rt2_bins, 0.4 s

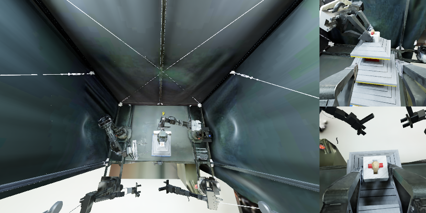R -132 -16 383, -87 2 -50, 2 100 0, 36. L -166 119 382, 18 -98 -4, -98 -18 4, 60. Camera -180 15 1234, 43 -1 -90, 1 -100 1

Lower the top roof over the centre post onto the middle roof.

0 128 128 128 127 128 128 29 128 128 128 128 128 128 18
